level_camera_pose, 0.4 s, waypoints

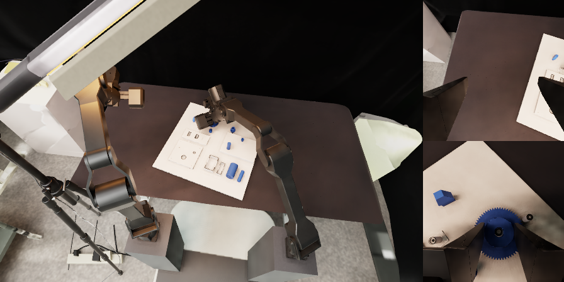R 26 815 673, -26 83 50, 89 0 46, 29. L -282 564 532, -1 81 59, 100 0 1, 79. Camera 848, 2 83 56, 100 -3 0
R507704418474583550589500546029 L430641383499581559600500501079

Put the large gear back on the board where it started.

R507696418474583550589500546000 L430641383499581559600500501080
